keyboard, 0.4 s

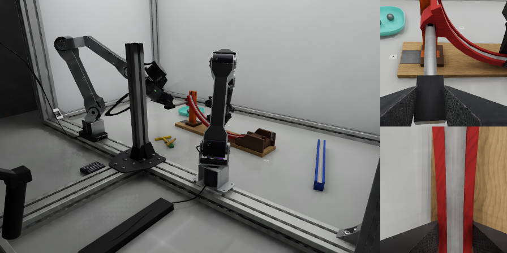R 120 460 1152, -12 98 13, 69 -1 73, 28. L -89 355 1184, 54 65 54, 72 -1 -70, 26. Camera 500, 0 36 93, 100 0 0

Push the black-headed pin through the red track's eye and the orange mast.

R> x28 L> d6 r1 w8 x26
